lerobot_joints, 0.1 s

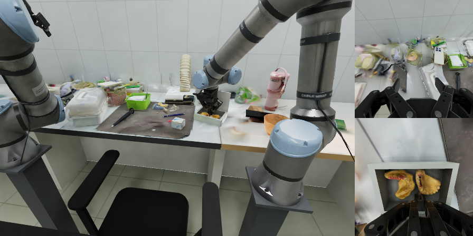R joints -45 -104 -125 -38 80 -113, 464 -288 22, 17 -8 -98, 38 92 -1, 14. L joints -45 -52 -110 -85 71 42, 374 556 423, 50 2 -87, -2 -100 -3, 88. Camera -445 -232 484, 86 13 -49, 15 -99 0
{"right_j1.pos": -44.8, "right_j2.pos": -103.6, "right_j3.pos": -124.6, "right_j4.pos": -38.0, "right_j5.pos": 79.7, "right_j6.pos": -112.8, "right_grip.pos": 17, "left_j1.pos": -45.3, "left_j2.pos": -52.4, "left_j3.pos": -109.7, "left_j4.pos": -85.0, "left_j5.pos": 70.5, "left_j6.pos": 41.9, "left_grip.pos": 100}

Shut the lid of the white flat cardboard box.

{"right_j1.pos": -44.4, "right_j2.pos": -99.5, "right_j3.pos": -122.8, "right_j4.pos": -43.8, "right_j5.pos": 79.6, "right_j6.pos": -112.5, "right_grip.pos": 16, "left_j1.pos": -45.3, "left_j2.pos": -52.4, "left_j3.pos": -109.7, "left_j4.pos": -85.0, "left_j5.pos": 70.5, "left_j6.pos": 41.9, "left_grip.pos": 100}
